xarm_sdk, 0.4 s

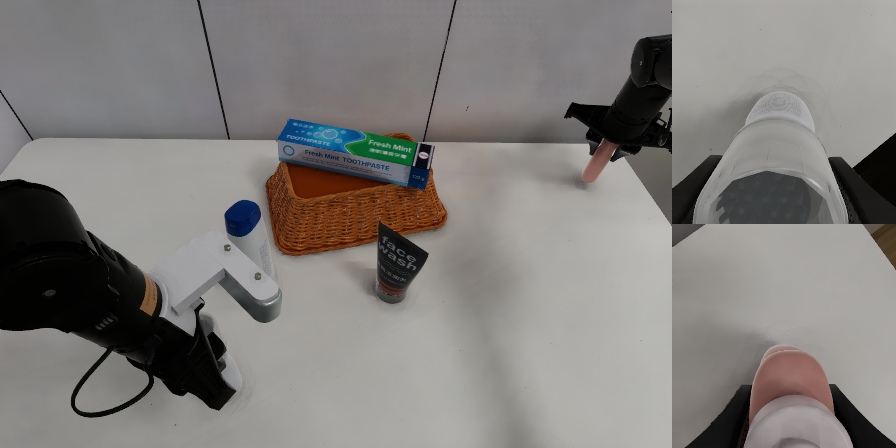R 551 -482 79, 32 -26 -91, -60 -80 1, 26. L 168 125 128, 17 -14 -98, -68 -73 -1, 43. Camera -8 -8 531, 65 -1 -76, 0 -100 1
right.set_servo_cartesian([550.5, -481.6, 79.3, 179.4, -24.3, -36.9])
right.set_gripper_position(218)
left.set_servo_cartesian([167.6, 125.4, 127.7, -179.2, -12.6, -42.9])
left.set_gripper_position(361)

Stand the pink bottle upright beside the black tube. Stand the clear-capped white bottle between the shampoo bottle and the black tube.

right.set_servo_cartesian([553.6, -479.3, 97.9, 180.4, -25.4, -36.7])
right.set_gripper_position(0)
left.set_servo_cartesian([172.3, 120.6, 138.7, -179.8, -14.4, -42.4])
left.set_gripper_position(0)
